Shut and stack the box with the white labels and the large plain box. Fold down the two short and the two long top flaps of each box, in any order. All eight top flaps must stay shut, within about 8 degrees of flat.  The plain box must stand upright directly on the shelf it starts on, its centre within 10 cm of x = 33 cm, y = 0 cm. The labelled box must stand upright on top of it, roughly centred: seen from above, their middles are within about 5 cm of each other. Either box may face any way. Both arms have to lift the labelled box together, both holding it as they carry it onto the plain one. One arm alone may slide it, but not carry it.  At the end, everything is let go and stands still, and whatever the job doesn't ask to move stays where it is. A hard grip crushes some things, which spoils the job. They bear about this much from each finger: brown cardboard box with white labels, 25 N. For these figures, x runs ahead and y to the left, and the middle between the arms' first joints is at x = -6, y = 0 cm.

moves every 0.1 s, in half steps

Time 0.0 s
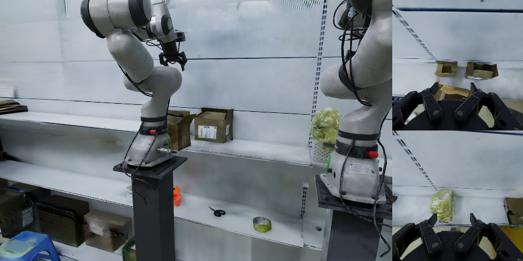C513 R679506528519589542593498463089e612457393 L474502612519587546593499463089e439456464

R471506508500494500500 L492508501500508500500
R441510515500488500500 L484514502501516502500
R396520526498478501495 L472526505498526501495
R377522527498474501495 L466530507499532503495
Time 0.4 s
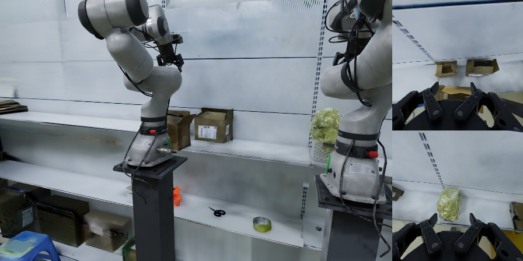C513 R665509531514589543597497475086e615459390 L470506613524587542587500450086e436455466

R366526531498472501493 L463534509499536503493
R372524531498474501500 L463530509499536503500
R375526532498474501494 L464530506499534503494
R374524535498474501500 L462530507499534503500
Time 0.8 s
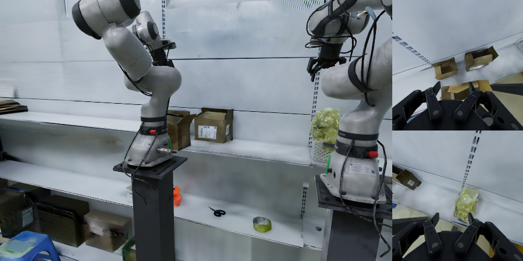C513 R641513537506590543600497493080e625459388 L464512614532588536573501432080e430453470

R370526536498474501493 L464530506499536503493
R371524534498474501500 L464530506497536503500
R372524535496474502495 L463530509497534503494
R372522535496474502500 L463530509499534503500
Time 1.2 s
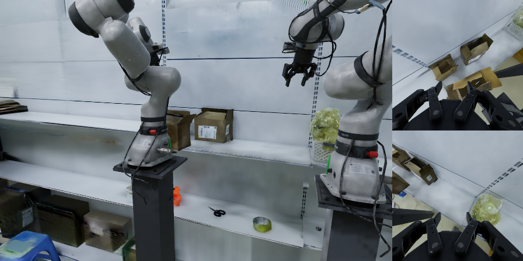C513 R611519544496591542599497516072e634447399 L455519615538589525550503414071e423450479

R372524535496474502494 L462532507499534503494
R371524534499474503500 L462530507499534503500
R373524533499474503494 L462530507497536503493
R372524535498472501500 L462530507497536503500
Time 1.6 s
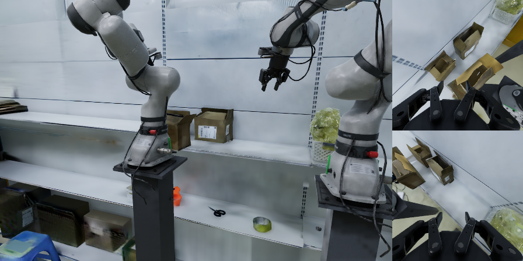C513 R584524551487591539594498535064e635435418 L448525616541590514526503404064e418447487

R372524535496472502495 L462530507499534503495
R370524536496472502500 L463530509499534503500
R371524534498472501494 L459532506499534503494
R374522535498474501500 L460532508497534503500
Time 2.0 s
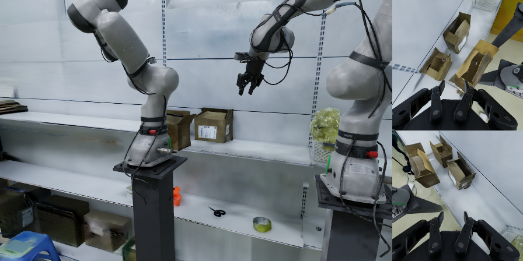C513 R557529557479592534584499554058e629429441 L440532617541591503501503400058e414444497

R374524535498474501494 L462532507497534503494
R374526537497472499500 L462532507499536503500
R374534535497472499500 L462536507499536503500
R376540534498474501500 L463540504499534503500
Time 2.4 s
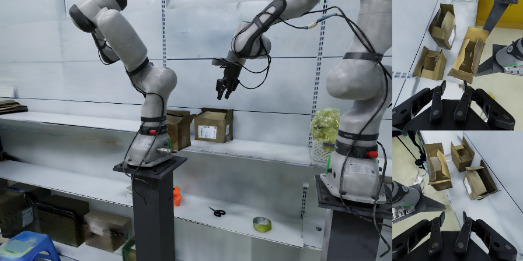C513 R531535563473592527571500570053e620430464 L432539618539592492475502403053e411443508

R380552530498474501500 L468546502497534503500
R384564528498474501500 L472550501498534505500
R404562524497478499500 L478546498499530503500
R422554521498482501500 L482540499501524502500
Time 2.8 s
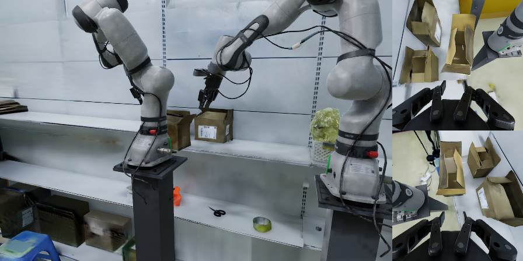C513 R509548568468593520558502582053e612438486 L427548618534592483453501412053e409442517

R451534513498486501500 L487530499501516502500
R464524508500490500500 L489522500499512503500
R483512505 L496510502498506501500
R492504501 L496504502
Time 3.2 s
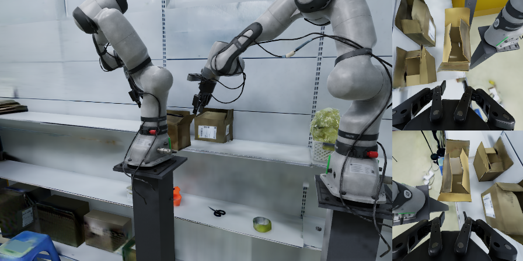C513 R502553569467593518552502585053e608443492 L426552618532593480447500415053e408443520

R501500502
R503500503
hold
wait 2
R495518504 L507518495
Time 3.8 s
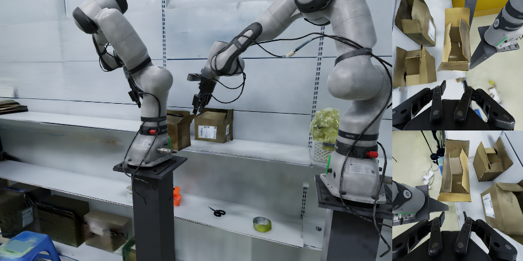C513 R503553570467593518553502585053e608444493 L426552617532593480447500415053e408443520

R488538507 L515538489
R475566517 L526566485
R468580522 L530580483
R467584524 L532586483
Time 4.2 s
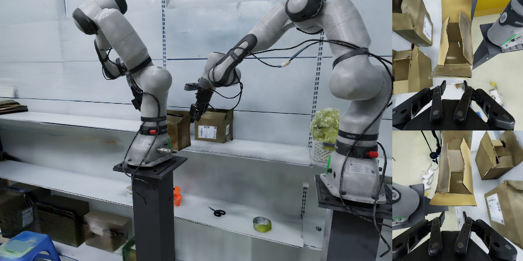C513 R498567572468593518553502585053e603451500 L431565614533592480447500415053e407444522

R467580524 L530586483
R463560526 L533570480
R458546530 L538554478
R461524527 L535528479
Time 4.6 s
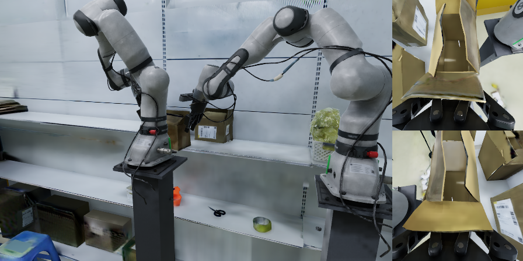C513 R491579577467593518553502585053e596461506 L439578609533592480447500415053e405445527

R468514522 L527516482
R478504515 L519506488
R483502511 L515504489
R492504506 L507502495
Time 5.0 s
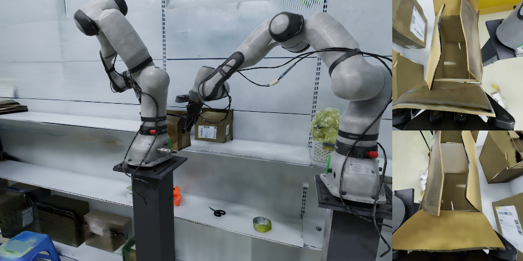C513 R487580579468593518553502585053e593466507 L442579607532593480447500415053e406444527

R493502505 L503502497
R496500506 L505502496
R495500504 L505502496
R495500504 L505502496
R495500504 L505502496
R495500504 L505502496
R495500504 L505502496
R495500504 L505502496
R494500507 L507502495
R494500507 L507502495
R493498505 L508502492
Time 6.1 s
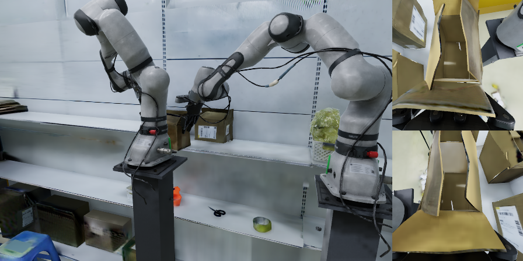C513 R487581579468593518553502585053e593466508 L442579607532593481447500415053e406444526

R493498505 L508502492
R493498505 L508502492
R493498505 L508502492
R493498505 L508502492
R493498505 L508502492
R484478519501498502500 L528482484500496500500
R490458523501496502500 L536462483
R517456519500494504500 L563466474497494499500
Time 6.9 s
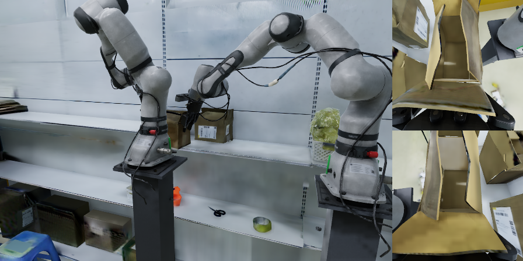C513 R489578581470594516550501586053e594465508 L443575608530594484450501414053e408443523

R544466506501494508500 L586486467493494494500
R559480502503494507500 L597498467495494493500
R555478501504496509500 L587496471496494495500
R551476498503496507500 L580494469496496495500
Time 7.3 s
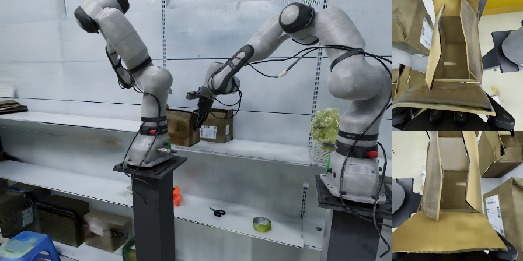C513 R503575580469594515547502588053e604457507 L457573605532593484453500411053e409442521

R556476499503494507500 L581494471498496494500
R557482496502496506500 L583496470498496496500
R556484494502496506500 L583496470498496496500
R553486491 L582496468497496499500
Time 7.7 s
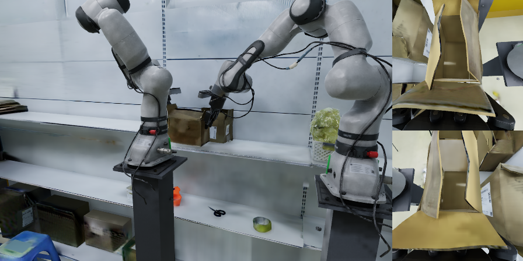C513 R518574579468594514543502590053e613451505 L470572601533593485457501410053e410441522

R552486489502498506500 L581498467
R550488486 L583500466
R550488486 L582502464498498496500e498502520
R550488486502498506500 L582500464e499500524
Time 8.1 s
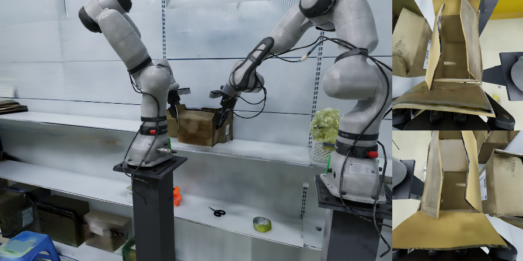C513 R532574575467594513542502591053e620445501 L484572597533593485458501409053e411440525

R550488486 L582500464
R549488487 L581498467
R549488487 L581500467497498497500
R548488485502498506500 L582500464
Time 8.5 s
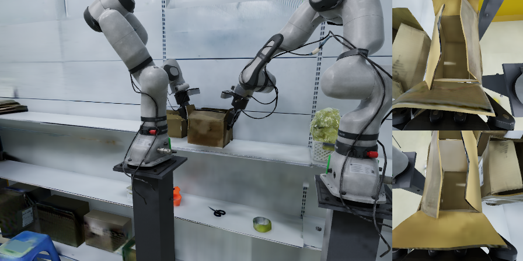C513 R546574571467594513541502591053e628441496 L497572592533593485459500409053e414439530

R548488485 L581500465
R550488486 L581498467
R550488484 L581500465499498498500
R550488484503498503500 L581498465
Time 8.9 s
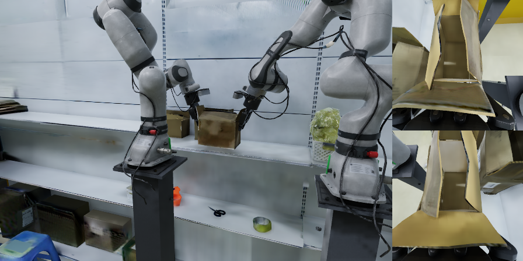C513 R559574567466593512540502592053e635438491 L511572587533593486460500408053e420437538

R548488485 L579498465
R549488487 L580496467
R549488487 L580496467499498498500
R550490486502498504500 L580498467
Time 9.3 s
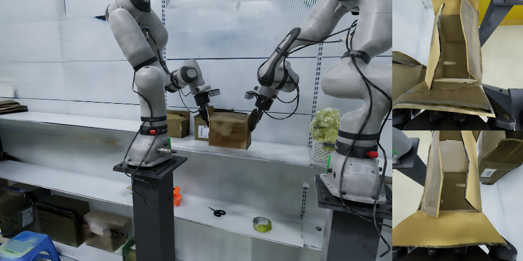C513 R571574563466593512539502592053e640435485 L523572583533593486461500408053e428435543

R550490486 L580498467
R549490487 L578498470
R549492487 L578500470499500498500
R548496485 L580502467
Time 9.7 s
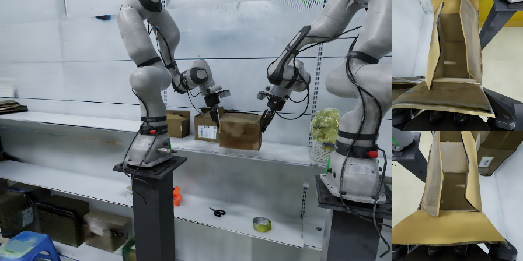C513 R587574558466593511538503592053e647433478 L538573578533593486462500407053e441433549

R544498486503498503500 L577500471
R537498491 L571502473
R530498494 L564502478
R523500493 L558504478
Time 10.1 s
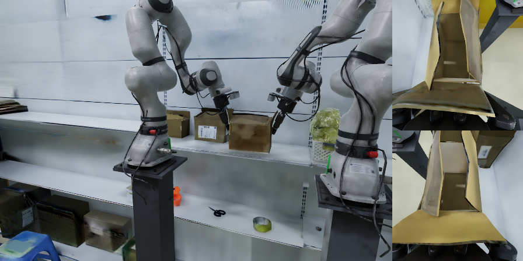C513 R598576555466593511537502593053e653433475 L549575575533593487463500407053e453433552

R516498496 L551500481
R506496500 L541498483
R496500502 L531502487
R492504501 L525506487
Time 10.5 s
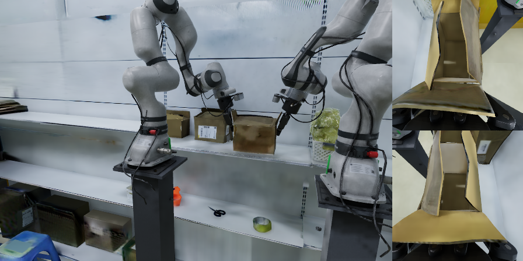C513 R602577554466593512537502593053e655434474 L553577574533593487463500407053e459433553

R490508502 L523508488
R491506504 L523506488
R491506504 L523506488
R491506504 L525504487
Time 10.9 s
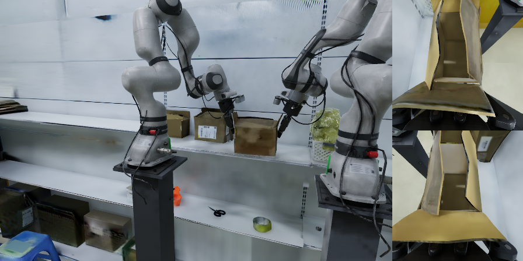C513 R603579554466593512537502593053e656434475 L554579573533593487463500407053e462434555

R488506503 L525502487
R484500504 L521500487
R483496505 L517496489
R484494502 L515494489
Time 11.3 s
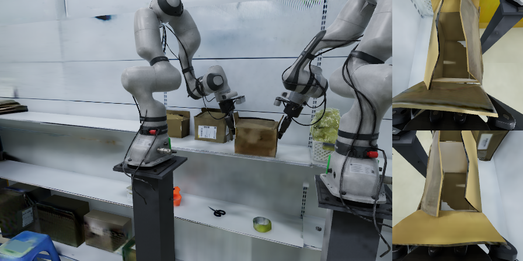C513 R604581554466593512537502593053e656435476 L555580573533594487462500407053e463434556

R484494502 L513494490
R484494502 L513494490
R484494502 L513494490
R484494502 L515494489
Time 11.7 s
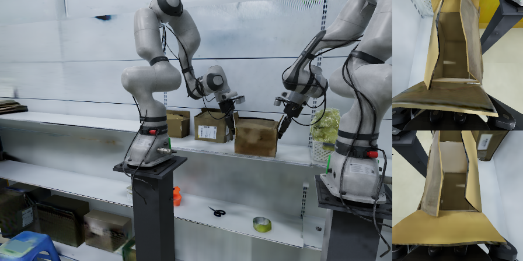C513 R604580554466593512537502593053e657435475 L555580573533593487462500407053e462434556

R484494502 L515494489
R484494502 L515494489
R484494502 L515494489
R484494502 L515494489
R484494502 L515494489
R506486493 L494486500
R529478486 L474478511
R528452484501500502506 L478450515498500496506
R514434486500500500506 L493430514499500498506
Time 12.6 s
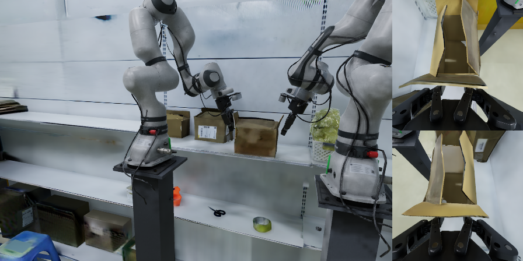C513 R608576553465593513537501593055e660434469 L551576575534593486462500407055e456433554

R485420495503500501509 L518414501499500498509
R481428495501500502505 L521420498499500498505
R463448504502500510500 L538440487495500489500
R448464515504500516500 L552458479491500484500
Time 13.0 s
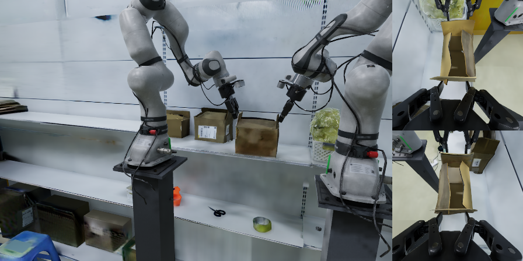C513 R602559554460590516538500593064e665434456 L557560574539591484462500407064e445432549

R461488512503500512500 L538484482494500490500
R461508512499500509494 L541500483493500494494
R461516516497500510494 L543512482493500494494
R459514517497498510500 L541510483493500494495
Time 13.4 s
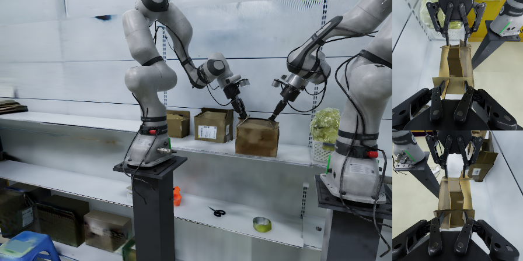C513 R593559558453587516538503593058e667436463 L566560569544587479462497408058e448434554

R479526511495500504484 L522520491495498498484
R495532504494500502484 L509526501496500500484
R493534503496498502488 L511528495496500500484
R491524504 L513518495497500499493
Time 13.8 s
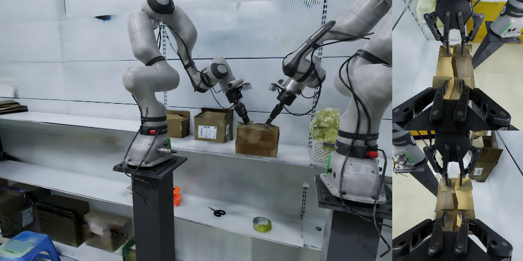C513 R590564559451586514537506593042e666437471 L568565568544587476462494408042e454435558

R498522501 L508514499
R501520497 L503512503
R501520497 L503510501
R498518496 L503510501
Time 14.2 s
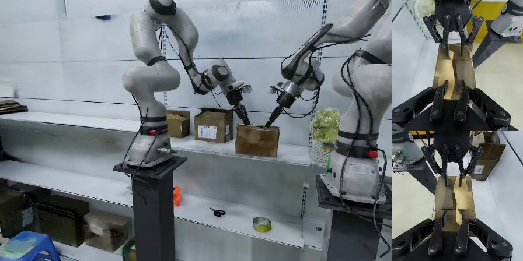C513 R590567559451586514537506593042e666437474 L568567568544587476462493408042e456436560

R499518498 L503512501
R499516498498500501500 L504510500
R499510498 L503508501
R500508496 L498506501
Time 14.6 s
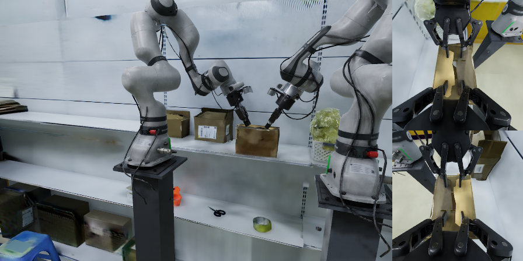C513 R590569560451586514538507592042e666438476 L569568568544586476462493408043e456436561

R501506493 L498506501
R501506493 L498506501
R501506493 L498506501
R501506493 L498506501
R501506493 L498506501
R501506493 L498506501
R502488495 L489478505
R502470495 L482450508
R500446504 L460416523
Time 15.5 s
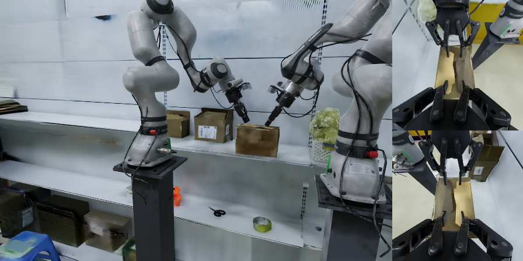C513 R590565561451586514537507593042e666437473 L567562569544586476462494408042e450435557

R495434515499502498500 L447400535503502503500
R479448533498504496500 L426416561510504504500e387500445
R468470543500506494500 L409438583515504505500e397506449
R457486554499506492500 L404466592518504506500
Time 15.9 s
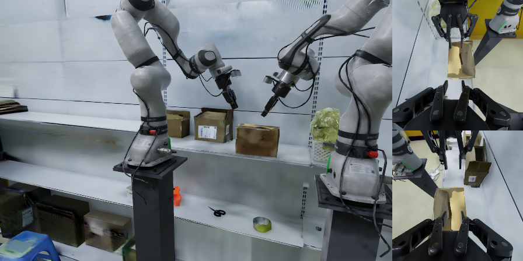C513 R585555568453587516541505591042e661435471 L551548583542589481460499408042e432435547

R455486558500506494500 L415476583518506506500
R460488560498506496500 L418478585518506508500
R462488559498508496500 L414476591516506507500
R461490557500508494500 L413484592515506505500
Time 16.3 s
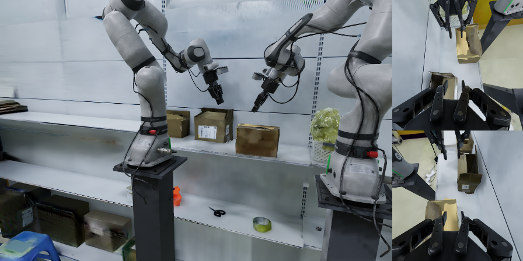C513 R576551581457588518545504589042e649434479 L534543601537592491456509410042e423436540

R459492558500506494500 L412492590518506506500
R461498557500506496500 L413504588518506506500
R466504559498506496500 L413510588516506507500
R467508557500506496500 L413524588515506505500
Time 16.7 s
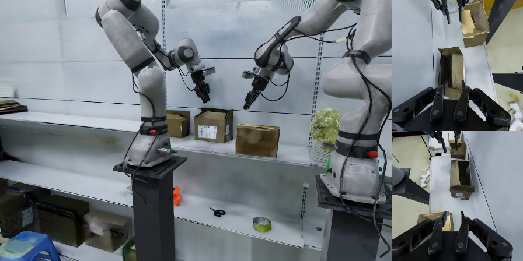C513 R568550593460589521550502587042e642436488 L515545619533594500452517414042e420437538

R465508556500506496500 L414530590515506505500
R470506547500506496500 L429530575514504503500
R475508539 L440524564512504504500
R485506528498502496500 L462516544508504503500
